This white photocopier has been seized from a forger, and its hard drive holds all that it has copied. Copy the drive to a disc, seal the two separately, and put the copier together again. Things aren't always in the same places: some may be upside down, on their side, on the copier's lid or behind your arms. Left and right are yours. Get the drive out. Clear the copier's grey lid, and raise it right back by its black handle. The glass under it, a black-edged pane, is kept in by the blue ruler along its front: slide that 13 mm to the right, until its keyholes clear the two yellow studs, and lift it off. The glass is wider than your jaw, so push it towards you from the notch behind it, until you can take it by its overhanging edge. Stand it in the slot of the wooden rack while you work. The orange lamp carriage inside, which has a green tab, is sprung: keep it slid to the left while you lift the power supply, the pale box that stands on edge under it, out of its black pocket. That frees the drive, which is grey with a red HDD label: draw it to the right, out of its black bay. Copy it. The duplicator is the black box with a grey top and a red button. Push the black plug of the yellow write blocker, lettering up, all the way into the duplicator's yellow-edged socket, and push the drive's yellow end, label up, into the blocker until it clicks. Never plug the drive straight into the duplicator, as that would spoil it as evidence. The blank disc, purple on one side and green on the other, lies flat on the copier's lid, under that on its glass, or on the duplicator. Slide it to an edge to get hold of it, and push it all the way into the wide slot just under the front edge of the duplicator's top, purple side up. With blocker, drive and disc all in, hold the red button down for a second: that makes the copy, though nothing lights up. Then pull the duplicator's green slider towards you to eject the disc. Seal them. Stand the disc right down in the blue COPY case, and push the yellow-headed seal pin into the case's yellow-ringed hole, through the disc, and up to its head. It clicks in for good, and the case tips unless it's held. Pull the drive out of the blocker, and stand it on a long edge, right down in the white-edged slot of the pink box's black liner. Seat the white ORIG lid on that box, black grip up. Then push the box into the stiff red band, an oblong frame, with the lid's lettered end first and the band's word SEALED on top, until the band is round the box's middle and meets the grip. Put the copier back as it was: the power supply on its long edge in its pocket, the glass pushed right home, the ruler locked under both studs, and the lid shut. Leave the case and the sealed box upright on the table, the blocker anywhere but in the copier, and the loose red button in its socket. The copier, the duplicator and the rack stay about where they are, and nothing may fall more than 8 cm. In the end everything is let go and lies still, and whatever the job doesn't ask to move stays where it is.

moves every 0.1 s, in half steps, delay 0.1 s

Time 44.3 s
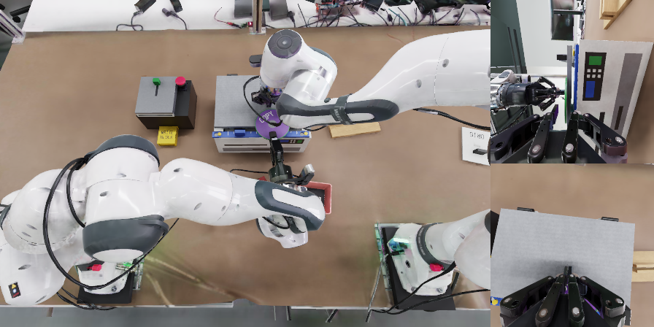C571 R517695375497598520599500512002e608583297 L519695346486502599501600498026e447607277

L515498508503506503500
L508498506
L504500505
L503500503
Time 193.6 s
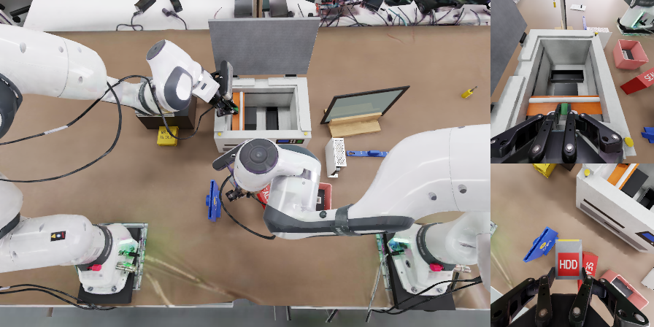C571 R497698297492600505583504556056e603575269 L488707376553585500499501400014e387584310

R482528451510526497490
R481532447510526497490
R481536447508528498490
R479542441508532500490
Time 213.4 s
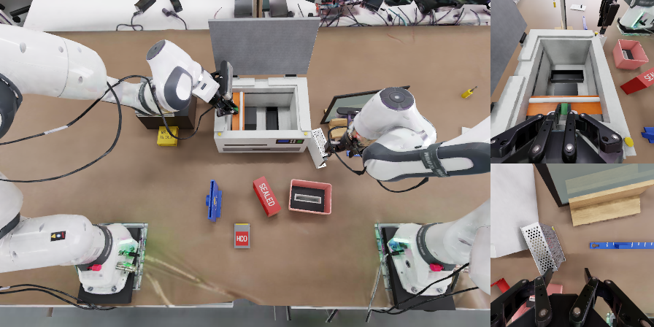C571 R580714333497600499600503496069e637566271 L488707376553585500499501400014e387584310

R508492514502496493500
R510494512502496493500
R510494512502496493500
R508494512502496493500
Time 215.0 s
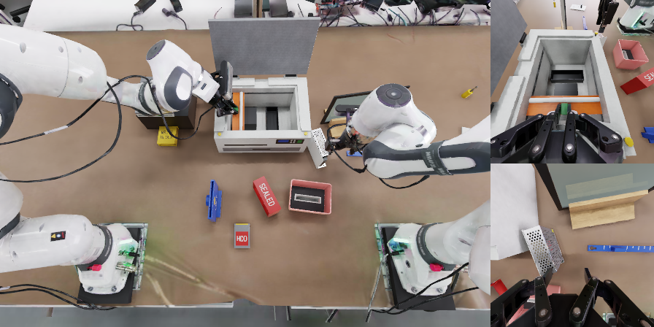C571 R581712335500600500600500498069e637566271 L488707376553585500499501400014e387584310

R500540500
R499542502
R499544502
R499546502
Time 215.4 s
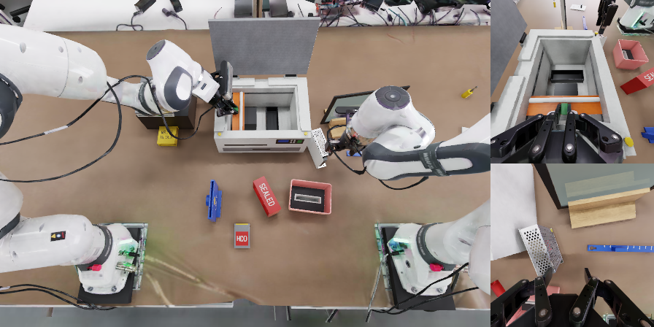C571 R581714334500600500600500498069e636567271 L488707376553585500499501400014e387584310

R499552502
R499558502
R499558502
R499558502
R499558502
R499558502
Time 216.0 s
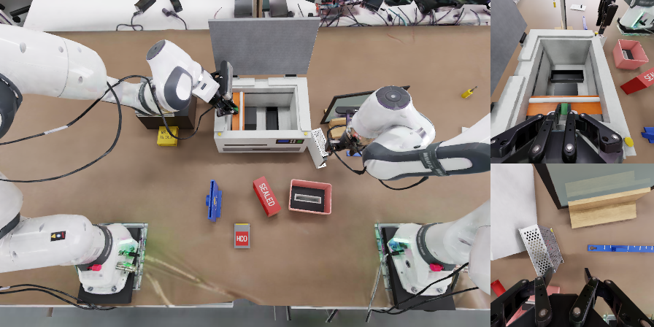C571 R581714334500600500600500498069e636566271 L488707376553585500499501400014e387584310

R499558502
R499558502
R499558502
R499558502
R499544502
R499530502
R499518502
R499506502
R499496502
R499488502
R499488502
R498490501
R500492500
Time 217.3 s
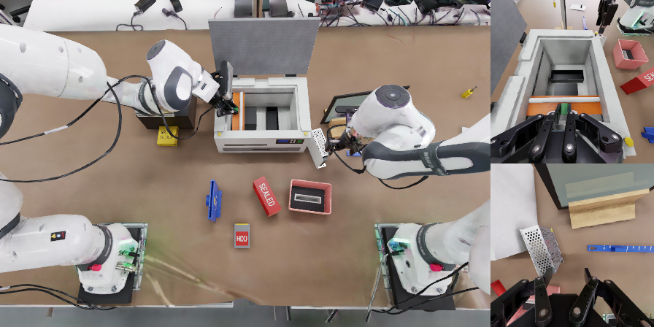C571 R581713335500600500600500498069e636566271 L488707376553585500499501400014e387584310

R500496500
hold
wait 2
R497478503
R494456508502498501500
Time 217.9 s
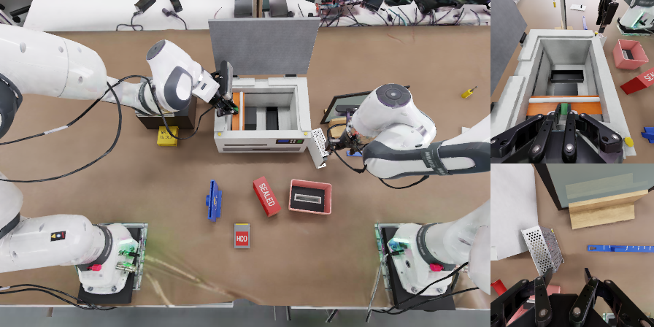C571 R581712335500600500600500498069e637566270 L488707376553585500499501400014e387584310

R477450521514488504500
R461452530523482506500
R467470522518484505500
R460494511523480506500
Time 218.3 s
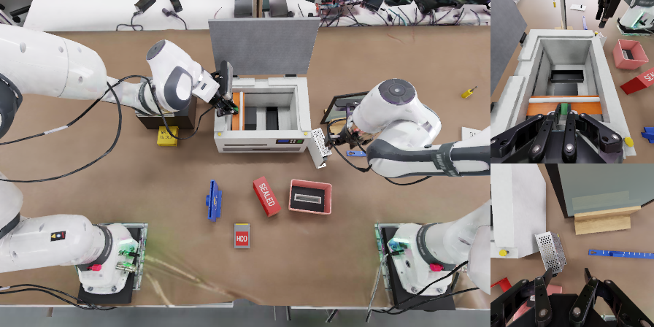C571 R578706338499600506600500504069e640566267 L488707376553585500499501400014e387584310

R459512503524478506500
R464520498523480506500
R466520491520480505488
R471516492518480505488
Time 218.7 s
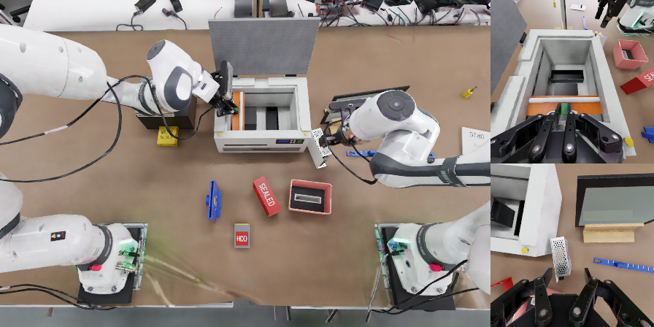C571 R572704340496598519599501514069e640566266 L488707376553585500499501400014e387584310

R472512496518480505489
R477512494512484505500
R484518496509488504500
R487526498507490504500
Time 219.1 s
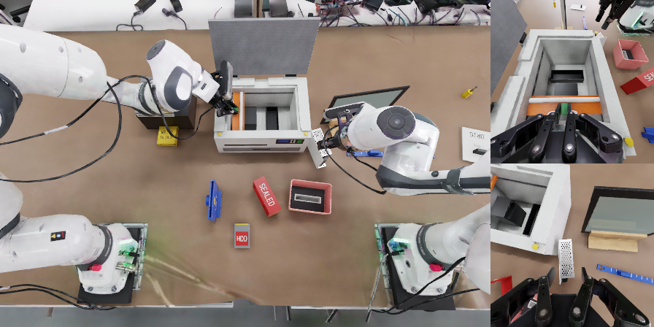C571 R569703340493596528597500523057e639566265 L488707376553585500499501400014e387584310

R487532499507490504500
R487536498505490503500
R486536496501492502500
R485534492497494503500
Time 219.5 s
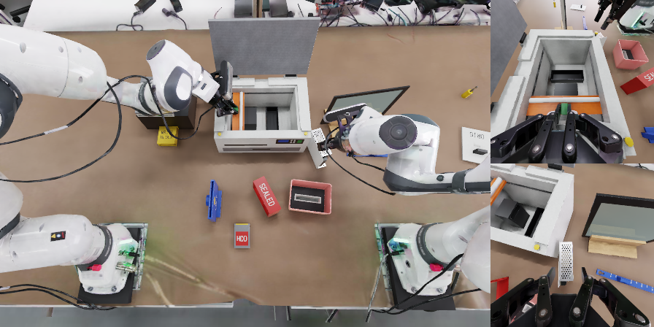C571 R569704341492593535596498527057e639566265 L488707376553585500499501400014e387584310

R483530492495496504500
R483526492495498504500
R483524492495498504500
R483524492495498504500
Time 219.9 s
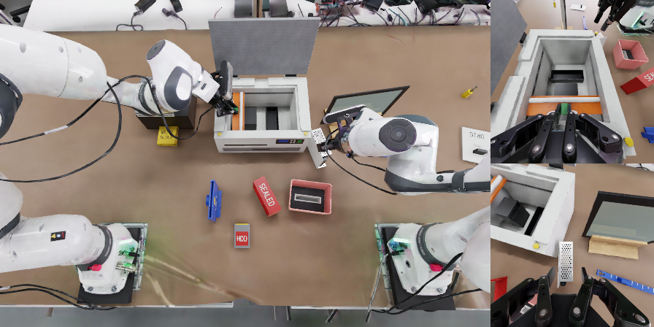C571 R569705341491593535596499528057e638566266 L488707376553585500499501400014e387584310

R486524496494498502500
R491518498
R495510504
R495500505
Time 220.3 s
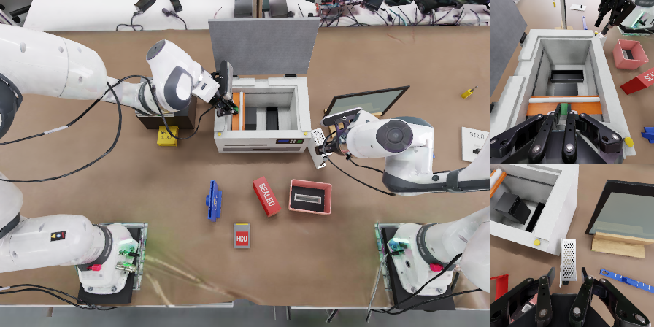C571 R568708339490594532596500529057e635566268 L488707376553585500499501400014e387584310

R497496505
R501494502
R502496499
R503496497
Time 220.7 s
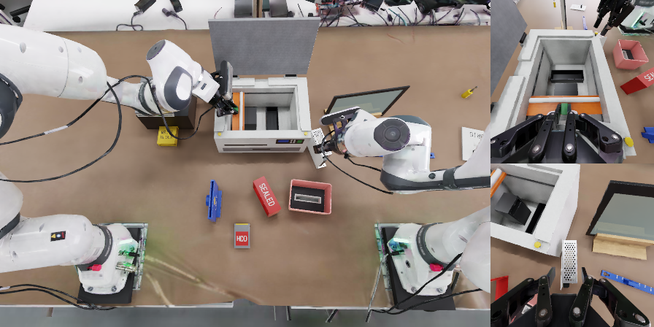C571 R567708340490594532596500529057e634566269 L488707376553585500499501400014e387584310

R503496497
R503496497
R503496497
R503496497
R503496497
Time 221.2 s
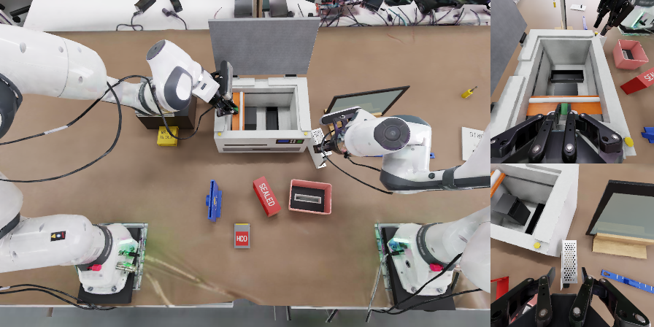C571 R567708340490594532596501528057e634566269 L488707376553585500499501400014e387584310

R503496495
R503496495
R503496495
R503496495
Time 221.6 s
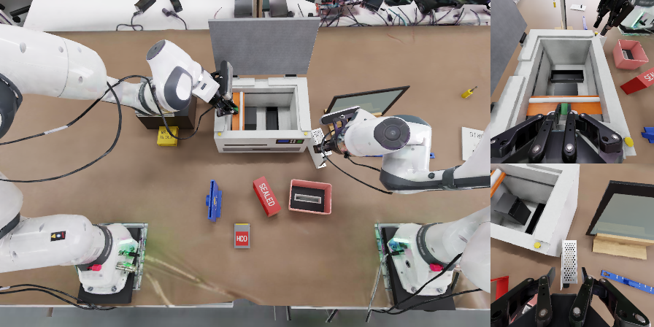C571 R567708340490594532596500529057e634566269 L488707376553585500499501400014e387584310

R503496495
R503496495
R503496497
R501498498
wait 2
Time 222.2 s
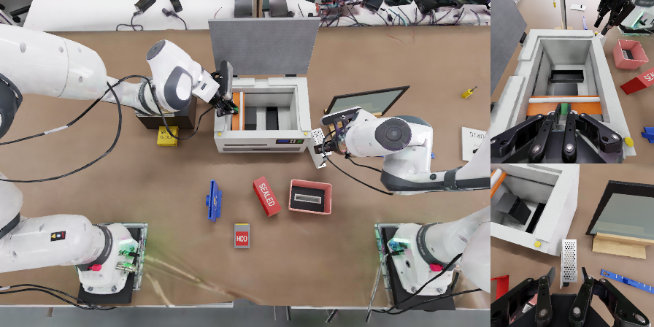C571 R567707340490594532596500529057e635566269 L488707376553585500499501400014e387584310

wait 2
R501512504
R500522508
R499532513
R499542517
R497550520
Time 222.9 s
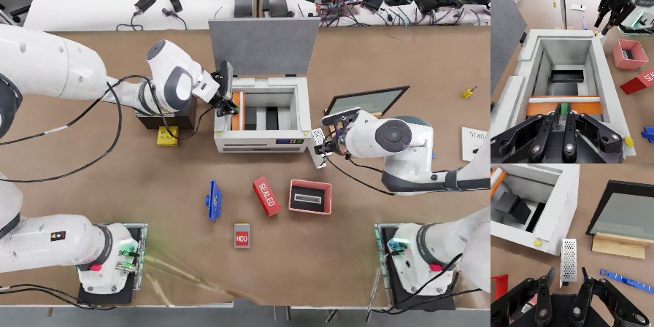C571 R568708339491594533596499529057e635566269 L488707376553585500499501400014e387584310

R491556526
R487558527
R483556528
R482552526
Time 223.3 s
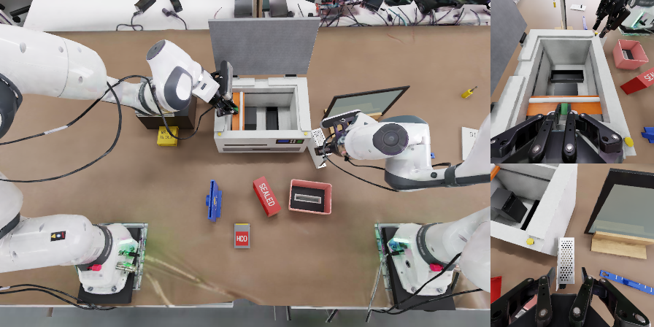C571 R569712340491594534596499529057e632567272 L488707376553585500499501400014e387584310

R484548523
R485546521
R487544520
R487544518
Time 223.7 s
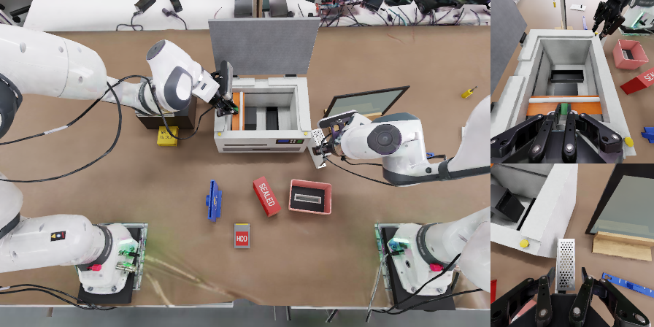C571 R568715342492594534596498529057e628568277 L488707376553585500499501400014e387584310

R488538516
R489534513
R489530512
R490526509
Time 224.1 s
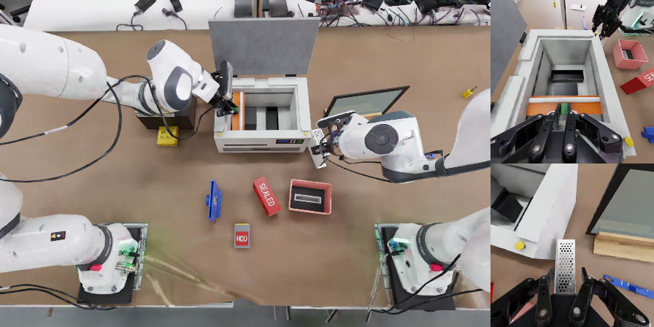C571 R568717343492594534596498529057e627569279 L488707376553585500499501400014e387584310

R490526509
R492526509
R494526508
R497524503
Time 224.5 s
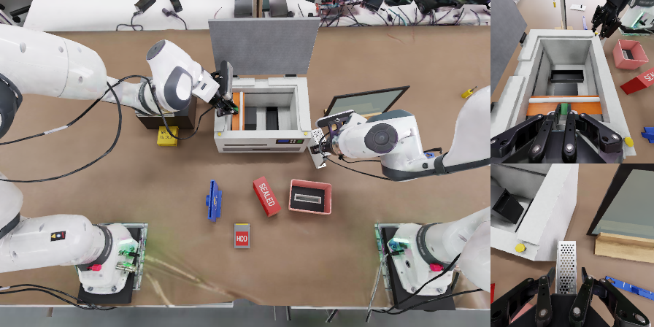C571 R567718344490594534596500528057e626570280 L488707376553585500499501400014e387584310

R498518501
R497508497
hold
R499492496
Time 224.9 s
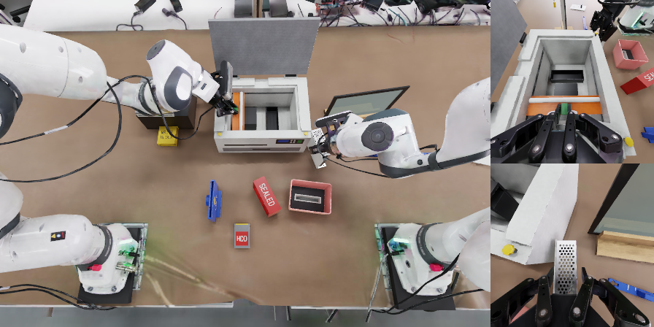C571 R567721345490594532596500529057e623572284 L488707376553585500499501400014e387584310

R501492496
R501492498
R501492498
R504492499
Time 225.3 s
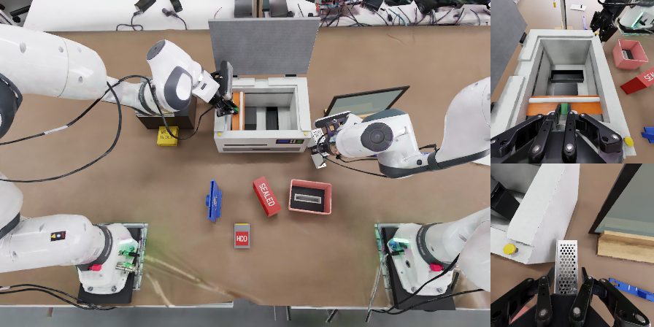C571 R566722344490594532596500529057e623572284 L488707376553585500499501400014e387584310

R504492499
R504492499
R504492499
R504492499
R506494498
R507498496
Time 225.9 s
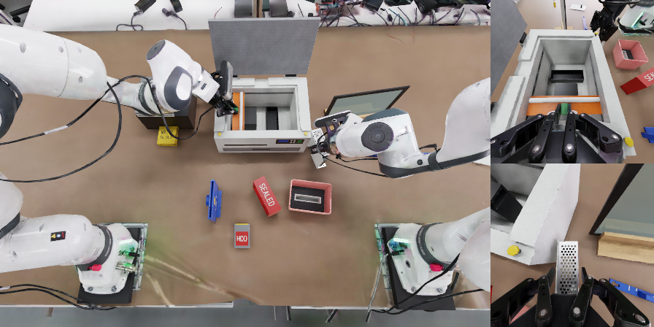C571 R566721345490594532596501529057e623571284 L488707376553585500499501400014e387584310

R507500496
R505502496
R504502499
hold
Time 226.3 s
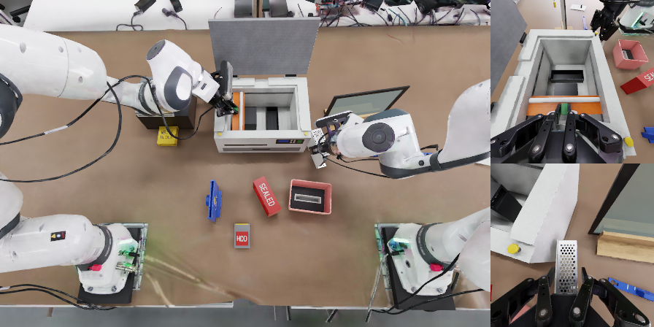C571 R566720344490594532596500529057e624571283 L488707376553585500499501400014e387584310

R500500500500500500460
R500500500500500500460
R500500500500500500460
R500500500500500500460
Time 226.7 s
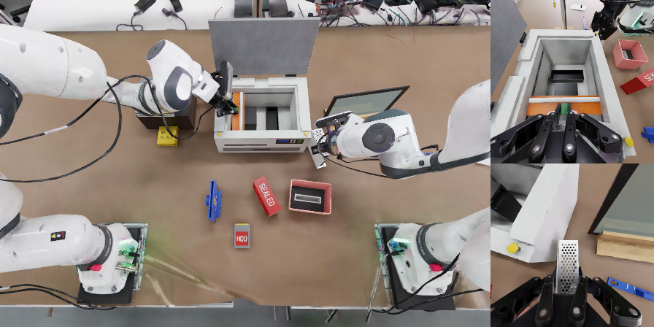C571 R566720344490594532596500529041e624571283 L488707376553585500499501400014e387584310

R501500502500500500460
R501500502500500500460
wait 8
R508478500
R516458498
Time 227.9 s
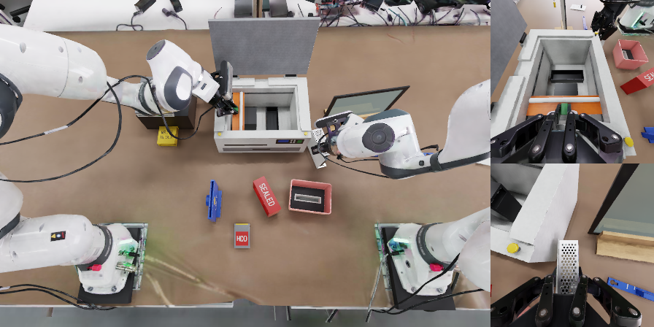C571 R567720344490594532596500529041e624571282 L488707376553585500499501400014e387584310

R520424498
R523394500501500502490
R523374500
R523364500502500506490
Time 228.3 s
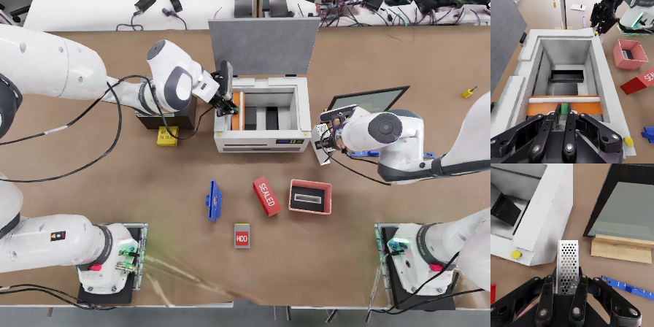C571 R570713346491595531596500527041e630568276 L488707376553585500499501400014e387584310

R518364497502500508490
R513366496500500508490
R510366499498500509490
R507366504497500511490
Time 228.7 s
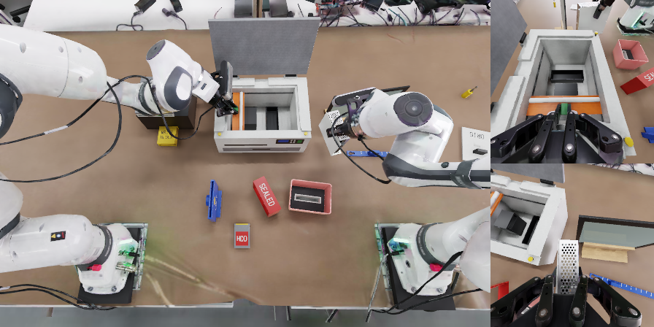C571 R575694348492594532597500525041e644566260 L488707376553585500499501400014e387584310

R503362512495502512490
R499356519496502514490
R491362527496502514490
R484370532494502514490
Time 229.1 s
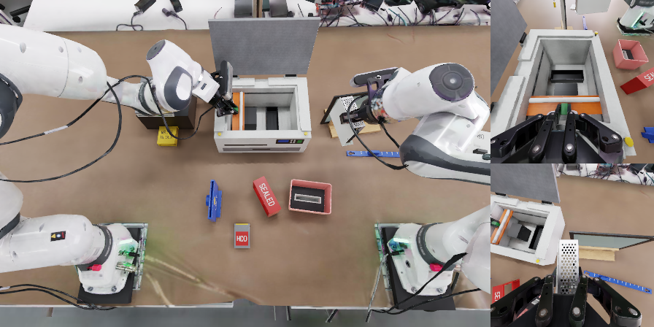C571 R579676351490594532598503522041e657567250 L488707376553585500499501400014e387584310

R469394538494504514490
R458414543492506515490
R428448546491506513490
R405478548491508511490
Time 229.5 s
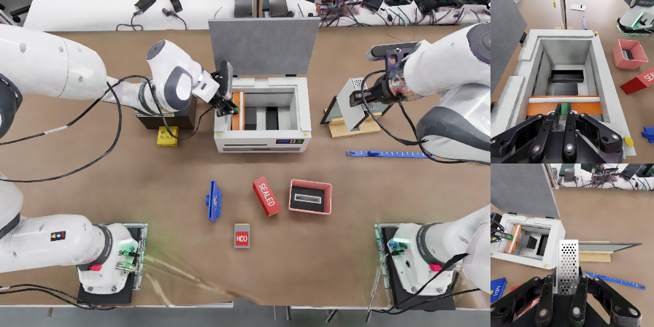C571 R580661355486594531598509516041e662569247 L488707376553585500499501400014e387584310

R408496541491504507490
R393510541490506503490
R380512540492508502490
R366510540494508502490
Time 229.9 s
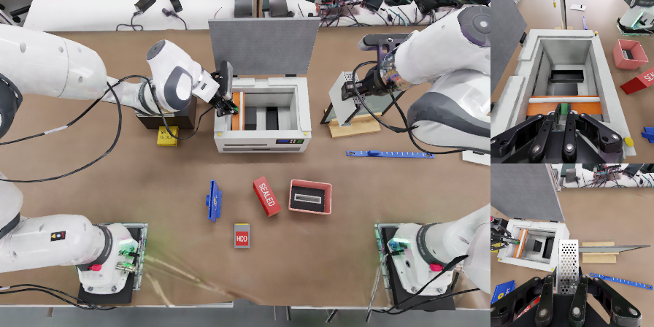C571 R572660358485595529598511514041e657567252 L488707376553585500499501400014e387584310

R357504537496508501490
R354498535496508499490
R353494531496508499490
R380494526494506500490
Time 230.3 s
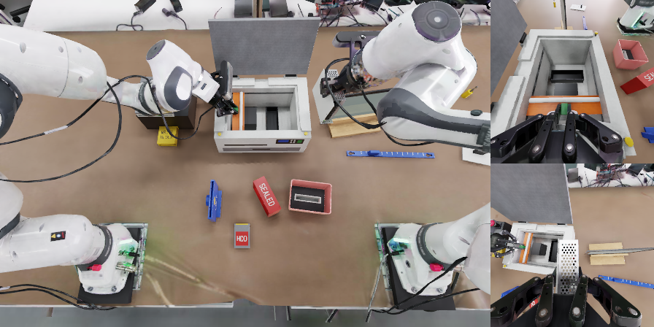C571 R558660362488595529599510510041e646566260 L488707376553585500499501400014e387584310

R382494523496506499490
R379492522495506497490
R379490520495506497490
R369494523496506493490
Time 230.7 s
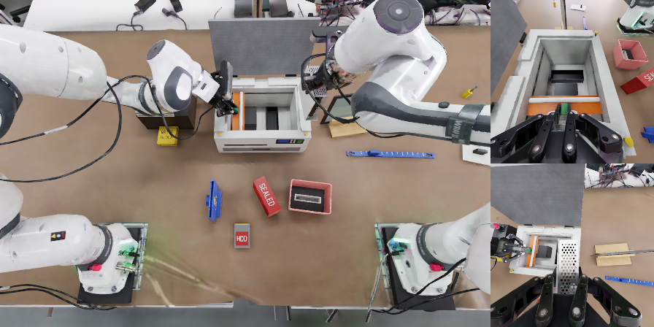C571 R547659364491595528599508507041e637566266 L488707376553585500499501400014e387584310

R362502525497506490490
R384506525498506492490
R392522531501506489490
R402536536502506487490
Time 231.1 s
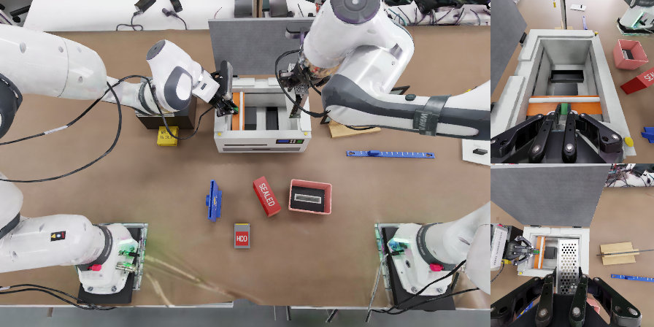C571 R534658365495596527600504504041e627568272 L488707376553585500499501400014e387584310

R418558540504506484490
R427576542504504484490
R445592541504504486490
R459600539502504487490
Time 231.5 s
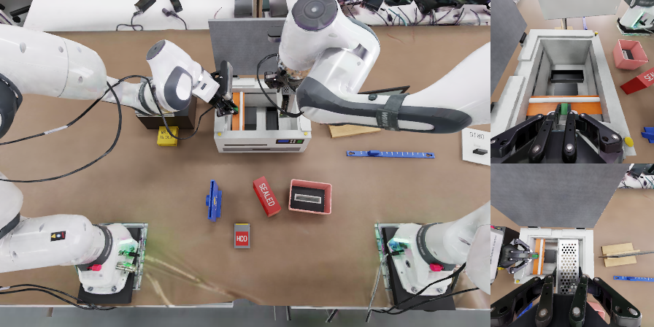C571 R528665368503596527600497501041e618571278 L488707376553585500499501400014e387584310

R466584533504502491490
R465584531505502495490
R462586527506500498490
R463590523
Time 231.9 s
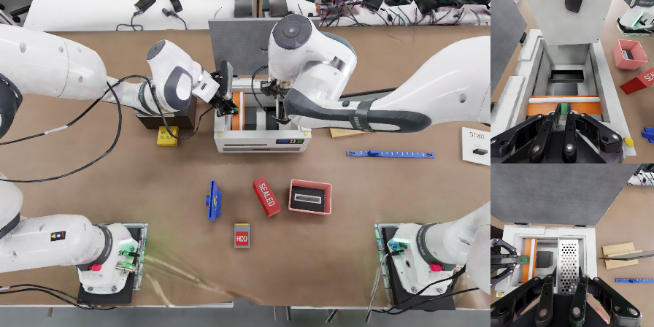C571 R527677371509596527600491499041e611575283 L488707376553585500499501400014e387584310

R462596519
R465596516
R468590513
R472568510
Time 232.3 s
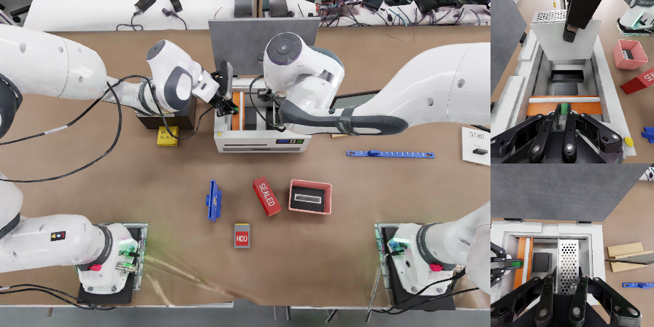C571 R526689373509596527600491499041e606579287 L488707376553585500499501400014e387584310

R474558510
R475548507
R475546507
R477544507
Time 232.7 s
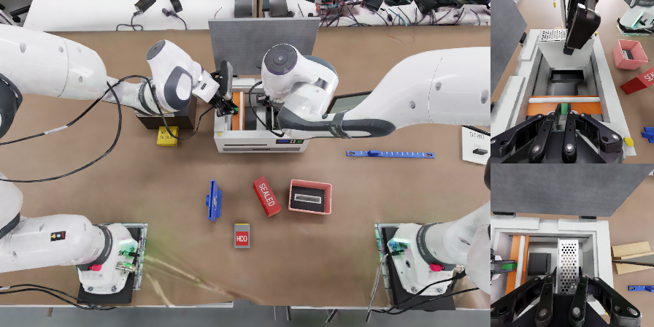C571 R525696373509596527600491499041e604581289 L488707376553585500499501400014e387584310

R477536507
R477534507
R477534507
R477536507
